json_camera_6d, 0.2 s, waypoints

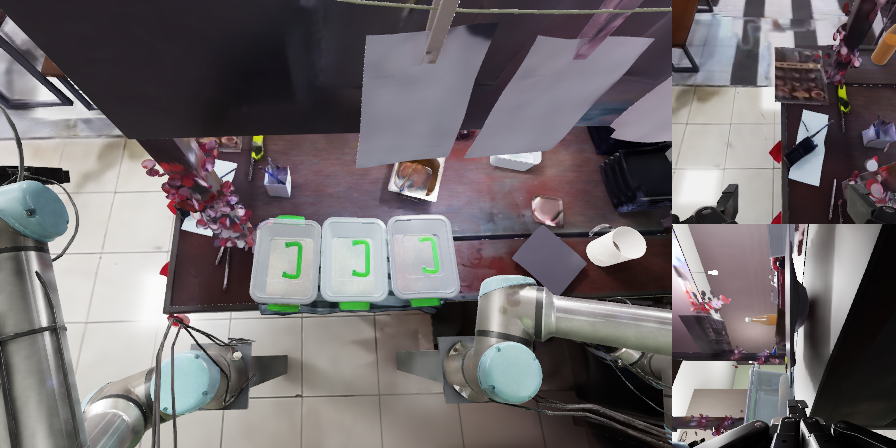R 683 249 1048, -78 -58 22, 1 35 94, 1. L -542 -86 644, 0 -12 99, 100 -3 0, 88. Camera 1094, 0 -35 -94
{"right": {"position": [0.683, 0.249, 1.048], "rotation": [0.625, -0.732, 0.271, 0.005, 0.352, 0.936], "gripper": 0.001}, "left": {"position": [-0.542, -0.086, 0.644], "rotation": [-0.030, -0.992, -0.121, 1.000, -0.029, -0.004], "gripper": 0.088}}

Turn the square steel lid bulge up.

{"right": {"position": [0.690, 0.244, 1.034], "rotation": [0.633, -0.726, 0.268, 0.072, 0.400, 0.914], "gripper": 0.030}, "left": {"position": [-0.542, -0.086, 0.644], "rotation": [-0.030, -0.992, -0.121, 1.000, -0.029, -0.004], "gripper": 0.088}}
